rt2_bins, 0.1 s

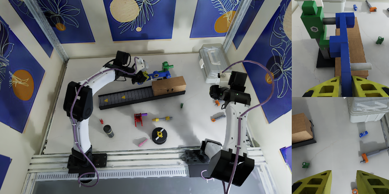R 272 -369 225, 67 -4 -74, -8 -100 -2, 27. L 422 -24 175, 15 -83 -53, -98 -18 -1, 10. Camera -196 -23 941, 53 1 -85, -3 -100 -3

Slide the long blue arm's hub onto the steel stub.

0 128 128 128 128 128 128 181 132 129 128 128 128 128 255
